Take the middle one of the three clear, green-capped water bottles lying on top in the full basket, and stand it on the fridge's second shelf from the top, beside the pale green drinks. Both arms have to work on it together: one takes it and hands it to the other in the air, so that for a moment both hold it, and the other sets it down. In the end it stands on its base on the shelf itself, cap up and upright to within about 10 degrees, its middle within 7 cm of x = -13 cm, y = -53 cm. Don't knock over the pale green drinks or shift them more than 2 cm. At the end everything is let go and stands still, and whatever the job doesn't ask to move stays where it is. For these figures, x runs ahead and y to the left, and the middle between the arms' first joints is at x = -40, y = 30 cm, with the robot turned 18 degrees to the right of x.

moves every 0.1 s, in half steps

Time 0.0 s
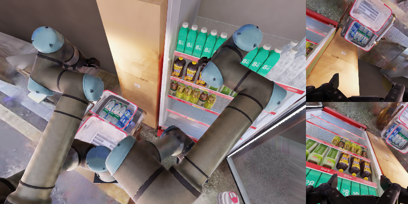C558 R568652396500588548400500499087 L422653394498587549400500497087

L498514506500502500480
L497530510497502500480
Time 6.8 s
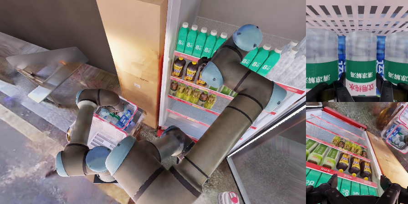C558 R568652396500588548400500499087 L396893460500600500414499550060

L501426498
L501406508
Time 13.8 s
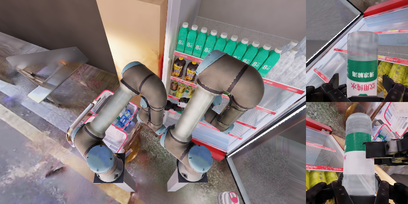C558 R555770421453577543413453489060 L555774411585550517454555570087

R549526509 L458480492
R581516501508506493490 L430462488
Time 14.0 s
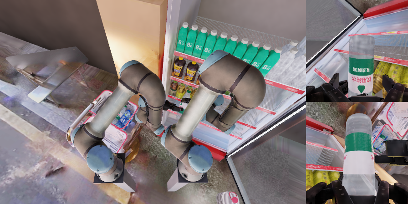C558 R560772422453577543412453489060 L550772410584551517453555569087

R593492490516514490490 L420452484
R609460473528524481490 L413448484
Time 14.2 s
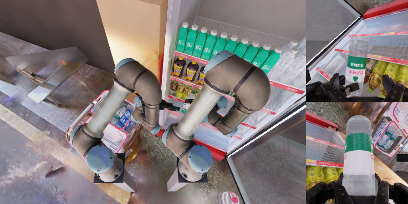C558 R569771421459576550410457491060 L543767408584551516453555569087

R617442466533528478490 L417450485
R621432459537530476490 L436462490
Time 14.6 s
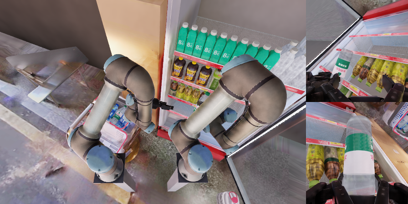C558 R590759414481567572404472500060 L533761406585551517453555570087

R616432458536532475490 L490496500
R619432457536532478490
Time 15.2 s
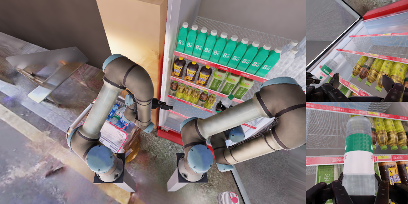C558 R623741402518538591403491523060 L532760406584551517453555570087

R618432456537530476490
R619432454536530478490
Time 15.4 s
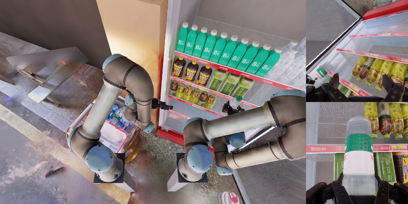C558 R634734398529526592405495531060 L532760406584551517453555570087

R619432454536530478490
R616432455536532478490
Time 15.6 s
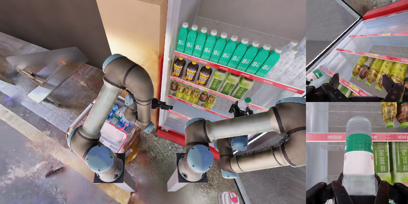C558 R644728394539513591408498540060 L532760406584551517453555570087

R614434453537530476490
R599442459532526479490
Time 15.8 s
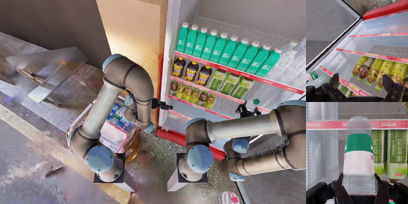C558 R654722390548499588412500548060 L532760406584551517453555570087

R583454467525522484490
R552470480515514491490
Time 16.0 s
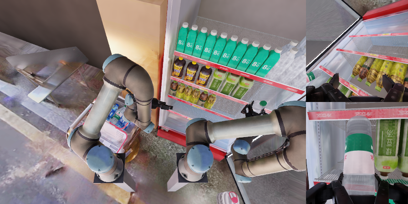C558 R661719387553491584415500553060 L532760406584551517453555570087

R530480488508508493490
R516488493507504495490
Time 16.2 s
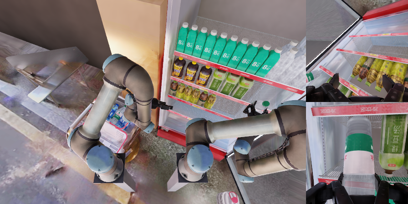C558 R663717387554489583416500555060 L532760406584551517453555570087

R518488491505504497490
R512492494
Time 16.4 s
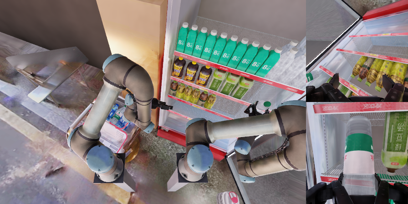C558 R665716386555486582417500556060 L532760406584551517453555569087

R504496498
hold
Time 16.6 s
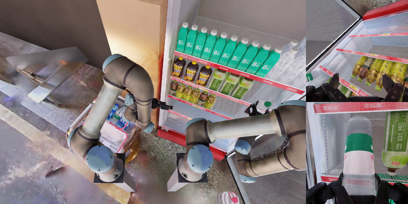C558 R665716386556486582417499556060 L532760406584551517453555569087

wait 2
R514500521500496500490
R523502544498492499490
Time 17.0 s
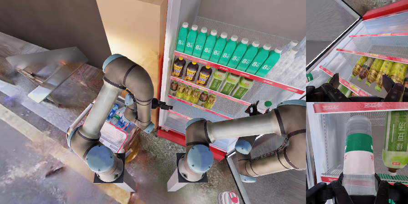C558 R666716388555486583417499555060 L532760406584551517453555569087

R534506569498486499490
R537506576498484499490
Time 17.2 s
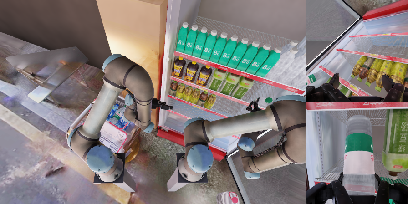C558 R669717392552486584415500553060 L532760406584551517453555569087

R540508581499482502490
R537510581497482500490
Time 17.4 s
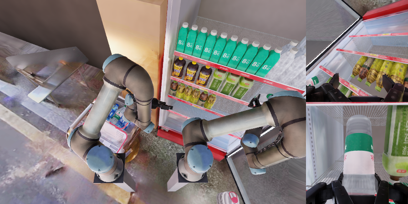C558 R673717401546487588411500547060 L532760406584551517453555569087

R531520566496486502490
R524530553496490502490
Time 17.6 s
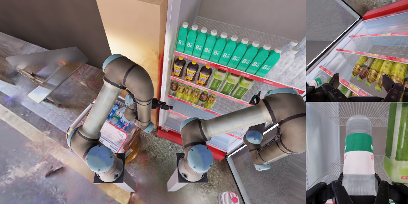C558 R676718406543488590410501543060 L532760406584551517453555569087

R515544533495496503490
R510550523495498503490
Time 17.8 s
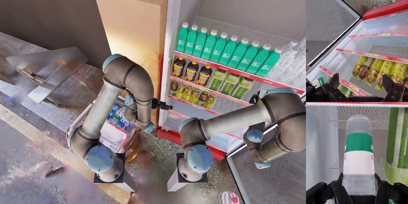C558 R677722410541490591409500542060 L532760406584551517453555569087

R508540522488500506490
R511528527480500509490
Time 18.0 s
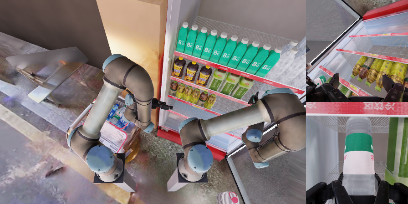C558 R678726411541492591409500541060 L532760406584551517453555569087

R514510534473500511490
R515502535472498513490
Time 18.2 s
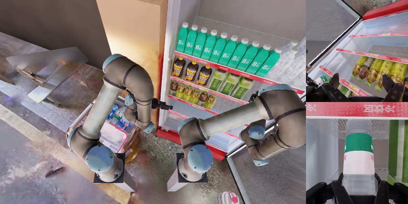C558 R680727415542504591409500542060 L532760406584551517453555569087

R513498538472498513490
R514500537470500512490
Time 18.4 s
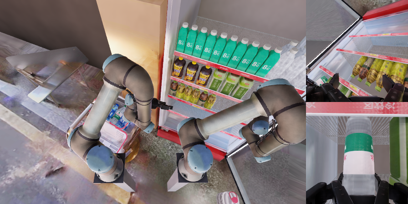C558 R681727418541514590409500541060 L532760406584551517453555569087

R514504537470500512490
R516506538469500513490
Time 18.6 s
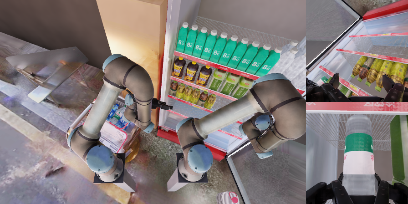C558 R683728421540524588409500541060 L532760406584551517453555570087

R512506536473498511490
R511504532476500511490
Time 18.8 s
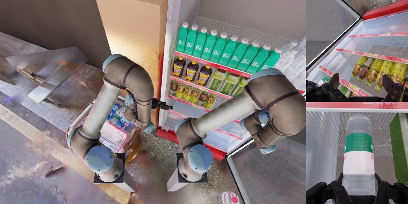C558 R684729424539534586409500541060 L532760406584551517453555570087

R508506519485500506490
R504508511492500504490
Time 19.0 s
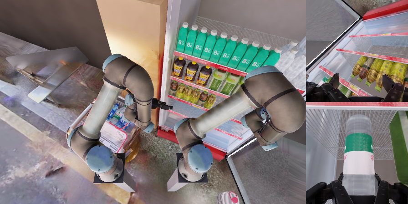C558 R685729426538539584409500542060 L532760406584551517453555570087

R500510503
R500514503
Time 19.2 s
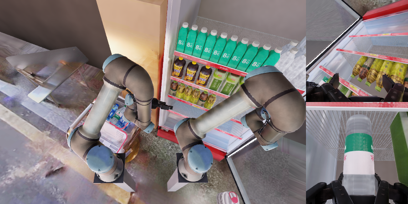C558 R685730426538539584409500541060 L532760406584551517453555570087

R499510502
R499506502
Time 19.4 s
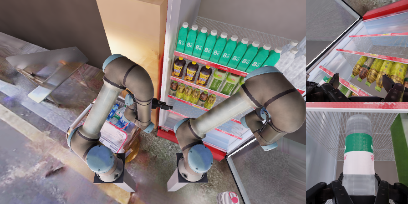C558 R685731426538539584409500541060 L532760406584551517453555570087

hold
hold
hold
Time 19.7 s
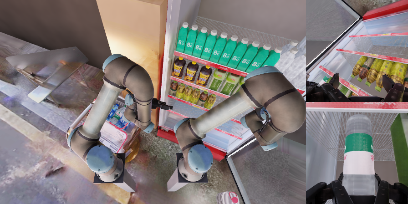C558 R685731426538539584409500541060 L532760406584551517453555570087

R497502500500500500516
R498502499500500500516
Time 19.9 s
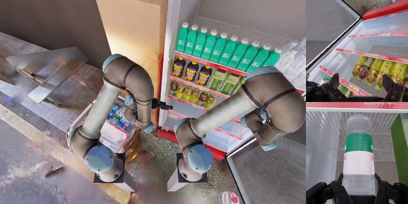C558 R685731426538539584409500541060 L532760406584551517453555570087

R498502499500500500516
R500500500500500500512
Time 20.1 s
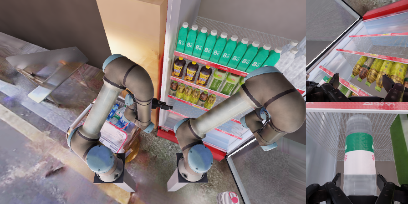C558 R684731426538539584409500541076 L532760406584551517453555570087

R492490481
R484482462
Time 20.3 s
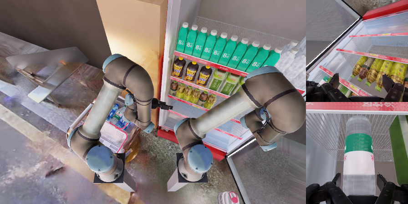C558 R684731425538539584409500541075 L532760406584551517453555570087

R473468437
R469462427
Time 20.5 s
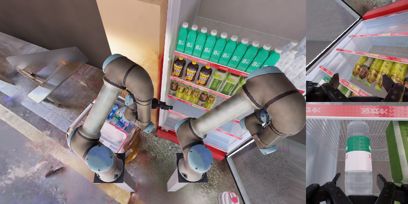C558 R681728419538539584409500541075 L532760406584551517453555570087

R466458418500500500512
R466458418500500500512
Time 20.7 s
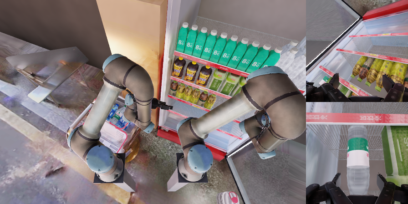C558 R678725412538539584409500541081 L532760406584551517453555570087

R467458420500500500512
R466460421
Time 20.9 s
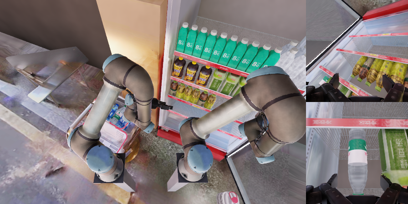C558 R674721405537539584409499541087 L532760406584551517453555570087

R473468437
R481476454
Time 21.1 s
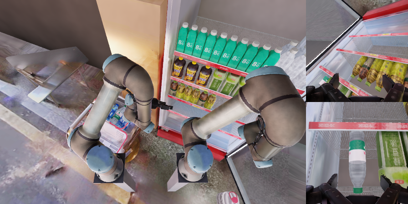C558 R672719399537539584409499541087 L532760406584551517453555570087

R493486477
R499492489
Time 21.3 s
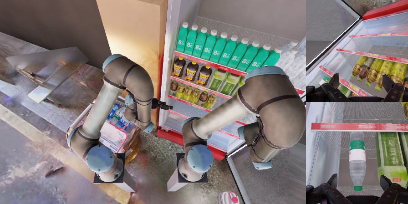C558 R671718397537539584409500541087 L532760406584551517453555570087

hold
hold
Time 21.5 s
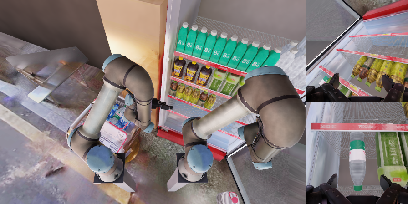C558 R671718397537539584409500541087 L532760406584551517453555570087

hold
hold
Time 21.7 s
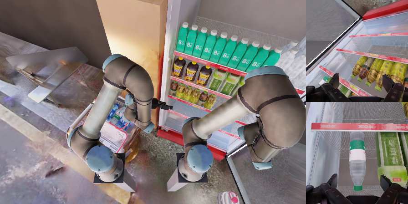C558 R671718397537539584409500541087 L532760406584551517453555570087

hold
hold
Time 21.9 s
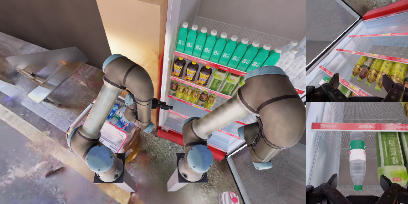C558 R671717397538539584409500541087 L532760406584551517453555570087

hold
hold
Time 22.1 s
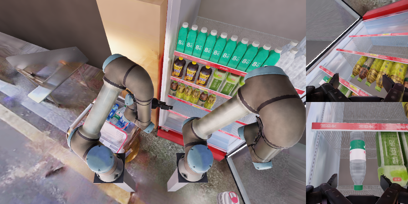C558 R671717397538539584409500541087 L532760406584551517453555570087

hold
hold
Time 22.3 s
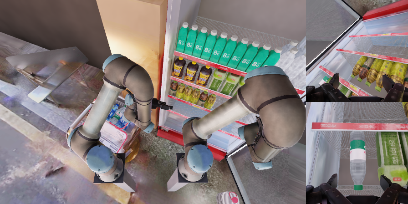C558 R671717397538539584409500541087 L532760406584551517453555570087

hold
hold
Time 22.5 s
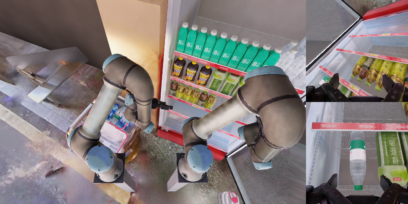C558 R671717397538539584409500541087 L532760406584551517453555570087

done
